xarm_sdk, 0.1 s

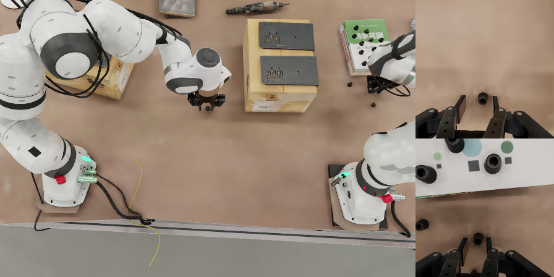R 374 -627 22, 0 0 -100, 2 -100 0, 32. L 262 43 20, 0 0 -100, 2 -100 0, 44. Camera -278 22 1205, 33 1 -94, 5 -100 1
right.set_servo_cartesian([374.2, -626.7, 22.0, 180.0, 0.1, 1.3])
right.set_gripper_position(310)
left.set_servo_cartesian([261.5, 43.5, 20.2, -179.9, 0.0, 1.2])
left.set_gripper_position(428)

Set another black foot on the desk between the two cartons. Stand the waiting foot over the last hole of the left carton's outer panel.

right.set_servo_cartesian([379.0, -627.8, 16.7, 180.0, 0.3, 1.3])
right.set_gripper_position(317)
left.set_servo_cartesian([264.1, 38.6, 15.8, -180.3, 0.1, 1.4])
left.set_gripper_position(422)
